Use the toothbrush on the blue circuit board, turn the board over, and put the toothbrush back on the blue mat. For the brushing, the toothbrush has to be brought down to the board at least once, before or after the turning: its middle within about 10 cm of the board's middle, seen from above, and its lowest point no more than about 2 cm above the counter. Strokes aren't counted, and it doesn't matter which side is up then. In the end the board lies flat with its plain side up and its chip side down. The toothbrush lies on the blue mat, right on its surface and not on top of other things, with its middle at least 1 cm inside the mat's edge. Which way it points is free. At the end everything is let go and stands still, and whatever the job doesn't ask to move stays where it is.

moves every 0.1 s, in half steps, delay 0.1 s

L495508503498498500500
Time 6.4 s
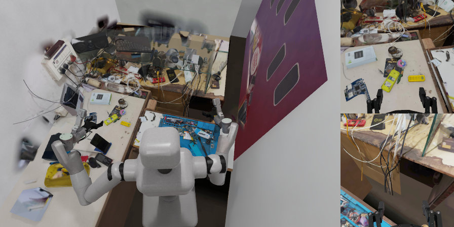C561 R570795419473559576595504531070e570786298 L381762384525557578594503467070e387767273

L489514508496496499500
L477532517490492500500
L468544523486488502500e473470502
L458562532480484501493e466464511
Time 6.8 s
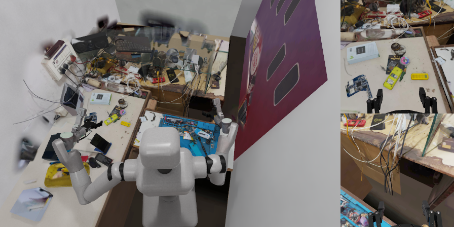C561 R570795419473559576595504531070e570786298 L378766387522561576596502471070e385766274

L448580534473482502493
L447582540473482502482
L444580544475480502485
L444580546476478500478
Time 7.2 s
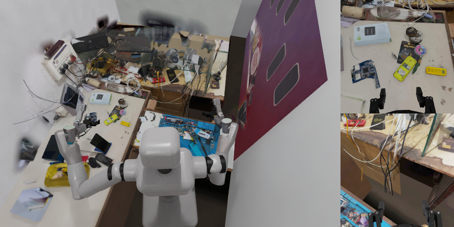C561 R570795419473559576595504531070e570786298 L367782394511573567599499485056e379761280

L444580546474478500485
L444576546473480502490
L438576543473480504500
L444574535477482502500
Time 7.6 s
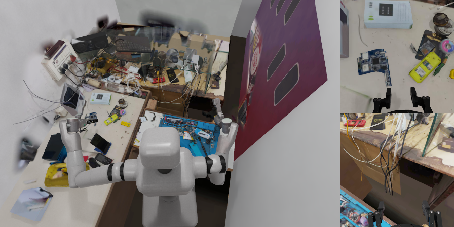C561 R570795419473559576595504531070e570786298 L354801404500586551600498502037e375756296

L452566533482484501500
L469552527488488500500
L480540523492492501500
L490526513496496501500
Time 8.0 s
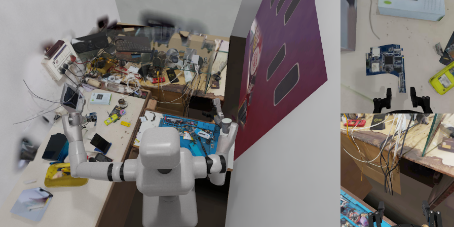C561 R570795419473559576595504531070e570786298 L347812408496591542599500511037e375754307

L499514506
L498506502e496490501
Le494488501
L494500497
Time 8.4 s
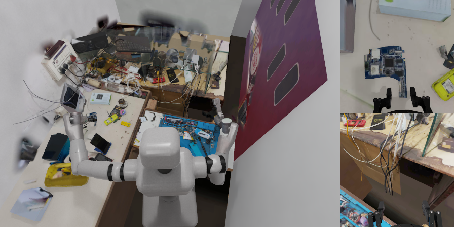C561 R570795419473559576595504531070e570786298 L347815410496591541599499512037e375754310

hold
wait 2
L500502500
L500506500
L502508500
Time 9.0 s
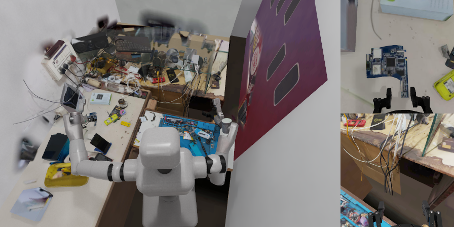C561 R570795419473559576595504531070e570786298 L346815410495591541599500512037e375753309

L502512500
L502512498
L502508498
L502506500e494490499
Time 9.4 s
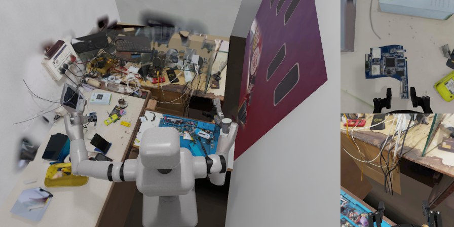C561 R570795419473559576595504531070e570786298 L347816409495591541599500512037e375754309

L504506501e494488499
L496508497
L500508500
L502510500498498500500
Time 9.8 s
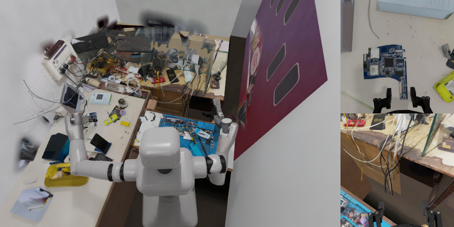C561 R570795419473559576595504531070e570786298 L347818410495591541599500512037e375753309

L502510500
L504508501e496492499
L502508500e492488497
L496508497
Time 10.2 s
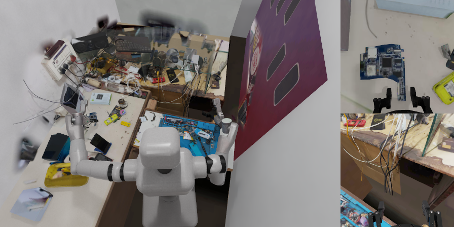C561 R570795419473559576595504531070e570786298 L348819410495591540599499513037e375753310

L498508498
L500506500
L502508500
L502508500
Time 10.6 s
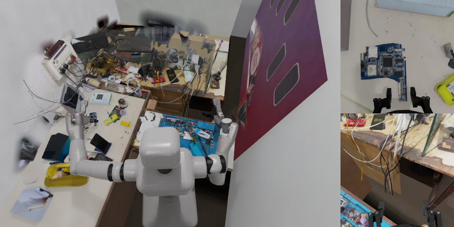C561 R570795419473559576595504531070e570786298 L348821410495591540599500513037e374752309

L502508500e494490497
L502510498e494488497
L496508497
L498508500
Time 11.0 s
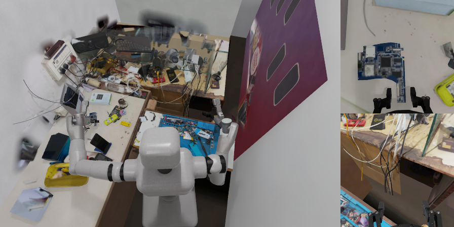C561 R570795419473559576595504531070e570786298 L348822410495591540599500513037e374751309

L500508500
L502508500
L502510500
L502510500
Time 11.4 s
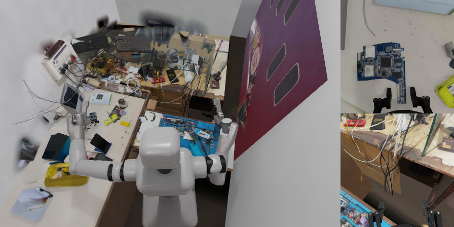C561 R570795419473559576595504531070e570786298 L348823410495591540599500513037e374751310

L502510500e494488499
L500510500e494486499
L492508497
L498504500
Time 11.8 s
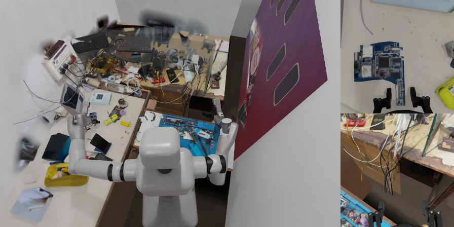C561 R570795419473559576595504531070e570786298 L349825410495591540599500513037e374750310

L500504500
L502508500
L502510500
L500512498e496492499
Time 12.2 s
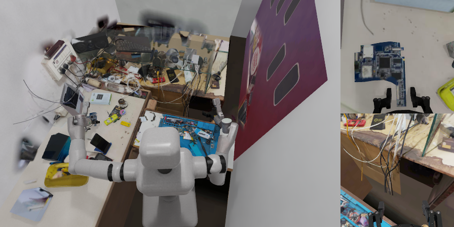C561 R570795419473559576595504531070e570786298 L349826410495591541599500513037e374750310

L500500500
L500500500500500500500
hold
hold
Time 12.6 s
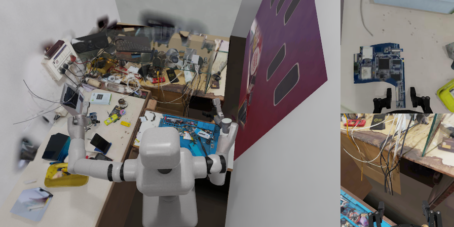C561 R570795419473559576595504531070e570786298 L349826411495591541599500513036e373749310

hold
hold
L500504500500500500495
L500506500500500500495
L500506498500500500491
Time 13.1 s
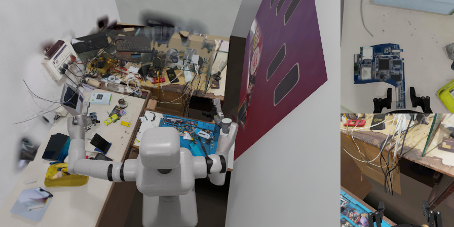C561 R570795419473559576595504531070e570786298 L349826411495591542599499513034e373749310

L500508498498500500493
L499508496498500500491
L499508496498500500494
L499508496498500502495
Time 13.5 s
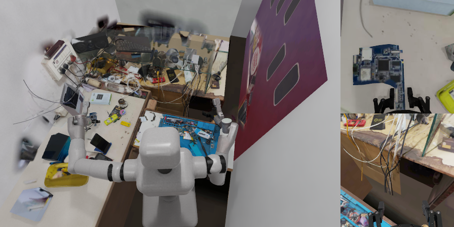C561 R570795419473559576595504531070e570786298 L349826411496591542599499513024e373749311

L499508496
L499508496e496492499
L499506494e496492499
L499506494
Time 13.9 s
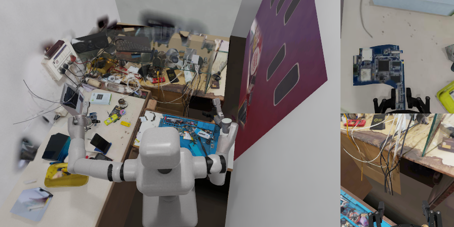C561 R570795419473559576595504531070e570786298 L349826412495591542599499513020e373748311

L499506494
L499506494498500500480
L499506494498500500480
L499506496498500500484
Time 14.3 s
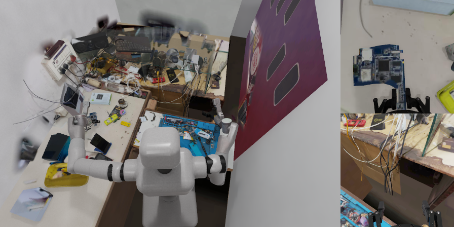C561 R570795419473559576595504531070e570786298 L349826412495591542599499512017e373748311

L499506496498498500484
L499506496498498500484
L499506496
L499506496
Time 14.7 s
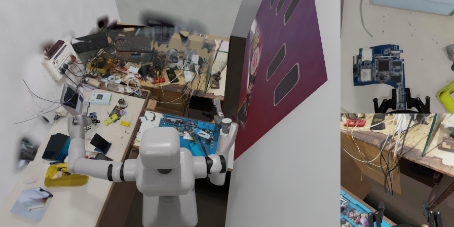C561 R570795419473559576595504531070e570786298 L349826411495591542599499513017e373748311

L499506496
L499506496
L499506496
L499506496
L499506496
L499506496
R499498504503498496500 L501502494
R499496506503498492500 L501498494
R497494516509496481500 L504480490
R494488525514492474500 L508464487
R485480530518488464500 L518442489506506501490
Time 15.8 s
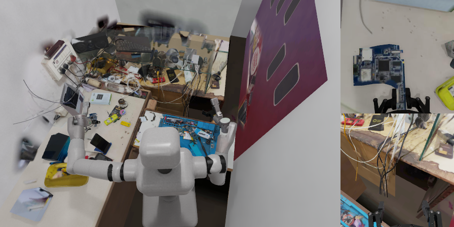C561 R570794421477557579594493533070e571785298 L350824409495591540599499513017e372747309

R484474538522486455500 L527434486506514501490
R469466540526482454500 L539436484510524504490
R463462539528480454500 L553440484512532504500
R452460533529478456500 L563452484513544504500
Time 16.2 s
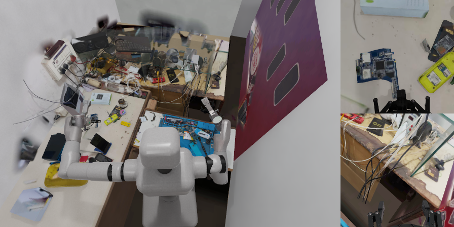C561 R566788429486549586583458538070e575784299 L357812407500589546600500501000e368739302

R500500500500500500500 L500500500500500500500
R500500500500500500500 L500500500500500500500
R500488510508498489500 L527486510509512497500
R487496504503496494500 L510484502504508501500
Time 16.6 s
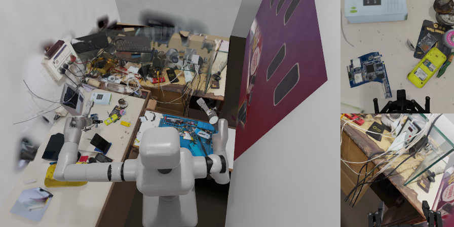C561 R563785432487544589576447538070e576784299 L361809406504587549600501490000e367734298

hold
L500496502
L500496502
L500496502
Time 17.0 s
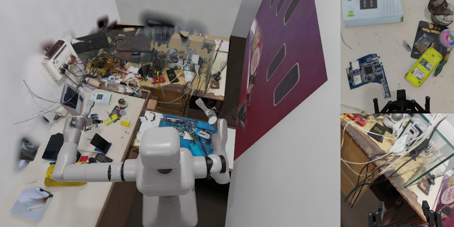C561 R562785432487544589574445538070e577783299 L362808406505587550599501488000e367734298

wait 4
L488516502488490500514
L475532502476480500512
L476540512472474496524
L469542515470472495517
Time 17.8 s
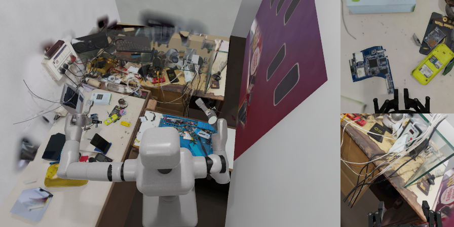C561 R562785432487544589574445538070e577783300 L358813405500592538600501498013e369739304

L477534517474476496519
L479524515480482499511
L478508509489490502506
L491498507
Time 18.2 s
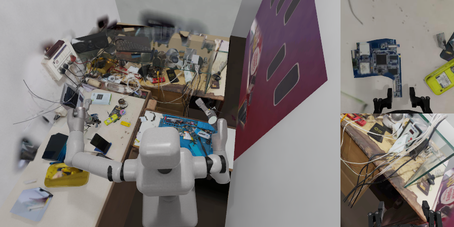C561 R562785432487544589574445538070e577783300 L353820407498598522599499513034e372740318

hold
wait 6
L500502500
L500506500
L498508500
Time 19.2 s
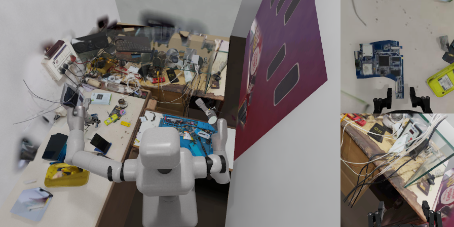C561 R562785432487544589574445538070e577783300 L353820407498598521599499514034e373739320

L498510498
L498510498e499486506
L500506500e497484506
L490502498
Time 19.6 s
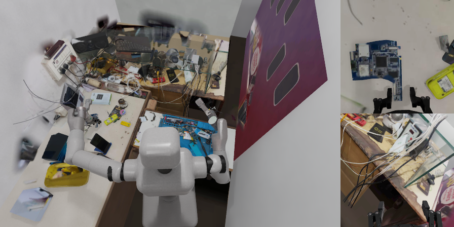C561 R562785432487544589574445538070e577783300 L353822407499598521599498514034e373739321

L494504499
L496506499
L498508500
L498510500
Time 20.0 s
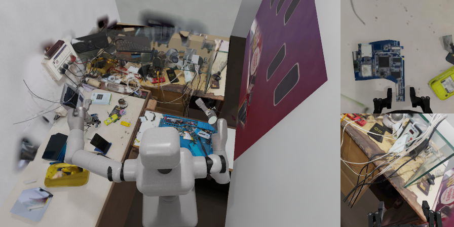C561 R562785432487544589574445538070e577783300 L352823407498598521599499514034e373738321

L500506498e499488506
L500506498e499486506
L492504499
L496506499
